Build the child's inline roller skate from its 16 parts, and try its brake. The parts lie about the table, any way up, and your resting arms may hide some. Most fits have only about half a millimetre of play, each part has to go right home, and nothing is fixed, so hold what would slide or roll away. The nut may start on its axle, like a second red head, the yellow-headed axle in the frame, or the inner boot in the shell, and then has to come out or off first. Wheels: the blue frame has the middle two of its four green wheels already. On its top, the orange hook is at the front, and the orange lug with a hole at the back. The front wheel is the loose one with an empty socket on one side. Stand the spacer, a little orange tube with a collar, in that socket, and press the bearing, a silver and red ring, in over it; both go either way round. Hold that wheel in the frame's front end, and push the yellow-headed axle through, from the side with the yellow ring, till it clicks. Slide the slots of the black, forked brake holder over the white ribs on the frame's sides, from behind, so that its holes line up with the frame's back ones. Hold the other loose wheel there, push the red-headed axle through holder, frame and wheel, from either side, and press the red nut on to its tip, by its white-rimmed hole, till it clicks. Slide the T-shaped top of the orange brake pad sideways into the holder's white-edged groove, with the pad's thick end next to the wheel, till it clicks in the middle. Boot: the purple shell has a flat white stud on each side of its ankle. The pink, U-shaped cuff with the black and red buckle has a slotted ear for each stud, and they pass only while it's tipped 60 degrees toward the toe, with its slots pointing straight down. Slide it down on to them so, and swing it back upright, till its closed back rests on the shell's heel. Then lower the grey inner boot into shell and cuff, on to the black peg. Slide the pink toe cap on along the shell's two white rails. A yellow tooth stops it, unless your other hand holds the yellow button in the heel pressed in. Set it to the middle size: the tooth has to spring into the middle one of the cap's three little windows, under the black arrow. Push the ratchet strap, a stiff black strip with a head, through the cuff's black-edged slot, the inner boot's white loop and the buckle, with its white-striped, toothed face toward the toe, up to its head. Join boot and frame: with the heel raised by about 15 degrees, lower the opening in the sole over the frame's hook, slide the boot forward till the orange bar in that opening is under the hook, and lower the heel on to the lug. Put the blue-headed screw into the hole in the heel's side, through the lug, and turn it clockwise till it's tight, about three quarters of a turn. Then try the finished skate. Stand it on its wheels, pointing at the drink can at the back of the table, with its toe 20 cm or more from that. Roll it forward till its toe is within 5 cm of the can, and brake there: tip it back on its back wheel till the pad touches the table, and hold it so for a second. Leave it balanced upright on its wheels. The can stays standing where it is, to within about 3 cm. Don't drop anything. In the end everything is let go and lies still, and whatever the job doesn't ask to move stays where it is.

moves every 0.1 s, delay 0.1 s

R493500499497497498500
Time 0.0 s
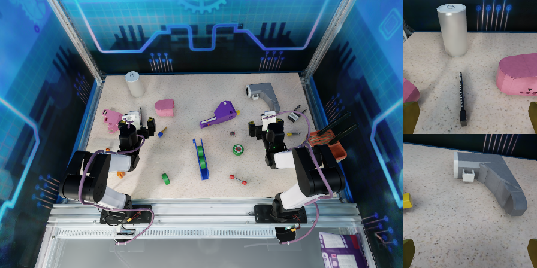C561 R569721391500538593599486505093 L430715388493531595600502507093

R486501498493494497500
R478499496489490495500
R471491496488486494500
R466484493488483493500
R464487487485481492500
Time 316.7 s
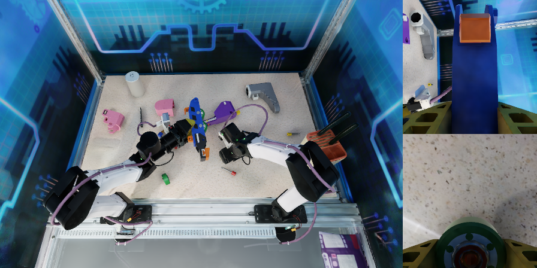C561 R530738355484594529586499550050 L494683362577498564505401491033

R497487503
R497486504
R496486505
R496487505
R497490504
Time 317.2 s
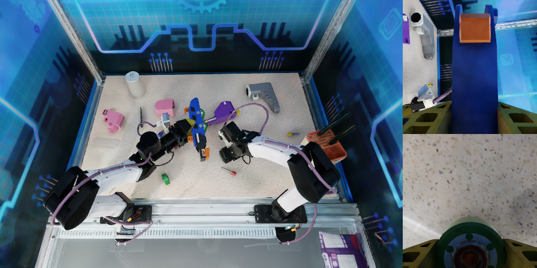C561 R530736356484594529586499550050 L494683362577498564505401491033

R499496501
hold
hold
hold
hold
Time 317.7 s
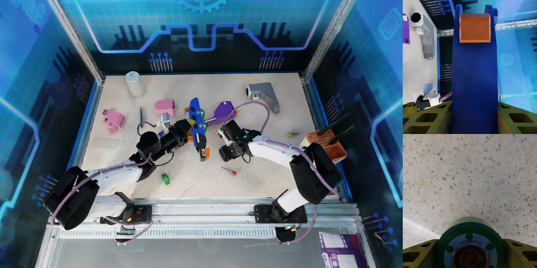C561 R530734356483594530586500550050 L494683362577498564505401491033

R499501508
R499502516499499500490
R497503523
R498508526
R498512521497497499490
R498512518497497499490
R497510512497497500490
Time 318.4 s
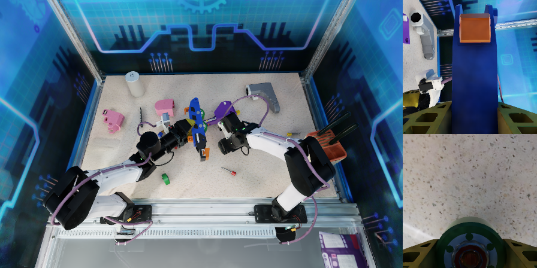C561 R529733365483594531587499550050 L494683362577498564505401491033

R497509506498497500490
R498514501498497500490
R499519500498498499490
R499520500
R499522500
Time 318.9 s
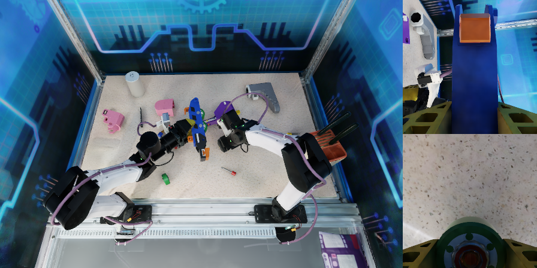C561 R528733367483594530586500551050 L494683362577498564505401491033

R500522499
R500523499
R502525497
R502527496497499499490
R502525495497499499490
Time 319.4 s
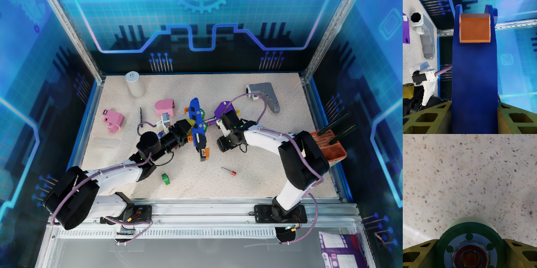C561 R528736368482594531586500551050 L494683362577498564505401491033

R502522496497499499490
R502519496
R502518496
R503518495497499499490
R503518495497499499490
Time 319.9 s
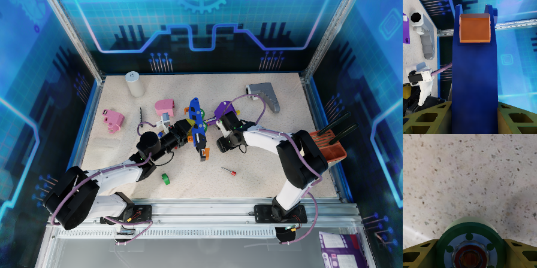C561 R527737368482594531586500551050 L494683362577498564505401491033

R503515495497499499490
R502508497
hold
hold
hold
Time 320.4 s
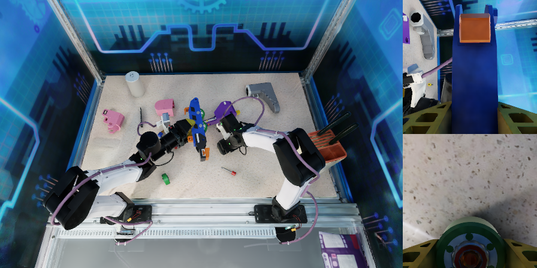C561 R528741367483594528586500552050 L494683362577498564505401491033

hold
R500500500500500500522
R500500500500500500522
R500500500500500500516
hold
